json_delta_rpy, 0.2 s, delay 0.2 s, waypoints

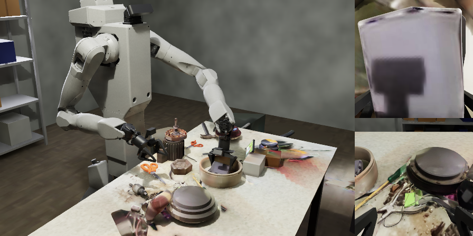R 442 -247 166, 93 1 -37, 2 -100 2, 89. L 626 19 51, 4 -26 -96, -98 -18 0, 89. Camera 1360 -1450 908, -53 78 -34, 83 56 0

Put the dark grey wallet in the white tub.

{"right": {"position": {"x": -5.6, "y": 8.3, "z": -5.0}, "rotation": {"roll": 0.3, "pitch": 2.0, "yaw": 5.5}}, "left": {"position": {"x": 0.0, "y": 0.0, "z": 20.0}, "rotation": {"roll": 0.0, "pitch": -0.5, "yaw": -0.6}, "grip": 1.00}}
